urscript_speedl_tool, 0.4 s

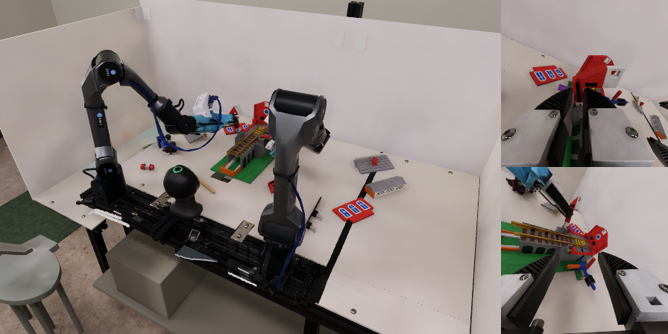R 80 552 1002, -38 37 85, 57 -64 53, 70. L -64 582 1115, 63 32 71, 75 -49 -45, 16. Camera 840, 0 57 82, 100 0 0

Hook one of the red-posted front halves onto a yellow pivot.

speedl(in_tool([0.000, 0.000, 0.000, 0.00, 0.00, 0.00]), a=5) # right
rq_move(66) # right
speedl(in_tool([-0.004, -0.001, -0.001, 0.00, 0.00, 0.00]), a=5) # left
rq_move(255) # left
